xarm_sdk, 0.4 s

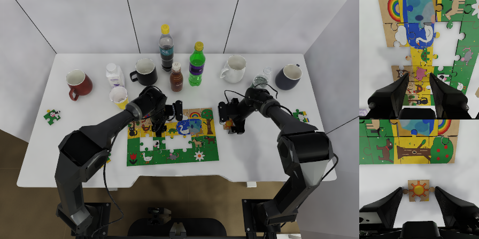R 343 -222 13, 0 19 -98, 100 5 1, 77. L 327 59 37, 0 -2 -100, -100 -3 0, 48. Camera 0 -8 850, 39 -1 -92, -1 -100 0
right.set_servo_cartesian([343.2, -222.3, 13.0, 179.7, -11.0, 92.9])
right.set_gripper_position(654)
left.set_servo_cartesian([327.4, 58.9, 37.0, 179.9, -1.2, -88.0])
left.set_gripper_position(406)

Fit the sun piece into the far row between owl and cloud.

right.set_servo_cartesian([343.6, -222.8, 37.1, 180.3, -11.0, 92.7])
right.set_gripper_position(608)
left.set_servo_cartesian([327.3, 58.9, 37.0, 179.9, -1.2, -88.1])
left.set_gripper_position(411)
